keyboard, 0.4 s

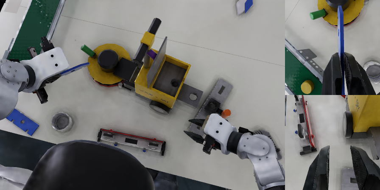R 120 667 109, -76 53 39, 46 1 89, 26. L -203 603 230, 29 88 38, 44 23 -87, 4. Camera 761, 0 96 28, 100 0 0

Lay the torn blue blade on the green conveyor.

R> d53 r18 w30 i6 e12 j10 z4 L> a50 f15 w92 i15 q25 j11 x4
